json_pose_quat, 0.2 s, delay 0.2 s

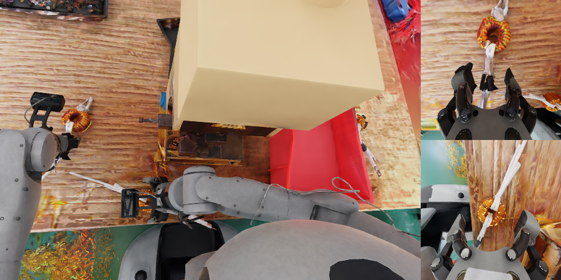R 194 191 50, -3 46 -89, 100 0 -3, 111. L 372 423 78, 35 -3 -94, -8 -100 0, 64. Camera 151 196 880, 26 -22 -94, -6 -97 22
{"right": {"position": [0.194, 0.191, 0.050], "rotation": [0.178, -0.689, -0.685, -0.155], "gripper": 0.111}, "left": {"position": [0.372, 0.423, 0.078], "rotation": [0.006, 0.983, -0.041, 0.179], "gripper": 0.064}}

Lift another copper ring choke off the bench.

{"right": {"position": [0.193, 0.192, 0.033], "rotation": [0.177, -0.688, -0.687, -0.153], "gripper": 0.110}, "left": {"position": [0.375, 0.422, 0.060], "rotation": [0.007, 0.983, -0.041, 0.178]}}
